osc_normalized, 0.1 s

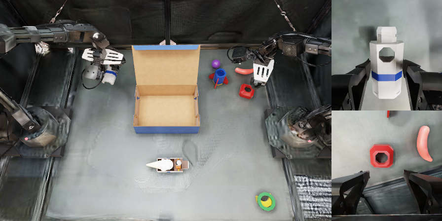R 196 -345 81, 0 -1 -100, 95 -32 0, 60. L 250 231 70, 1 -1 -100, -20 -98 0, 48. Camera -295 -15 828, 43 2 -90, 1 -100 -2

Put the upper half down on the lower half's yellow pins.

[0.000, 0.000, 0.000, 0.000, 0.000, 0.000, -0.97, -0.079, -0.033, 0.039, -0.006, -0.007, -0.074, -0.11]
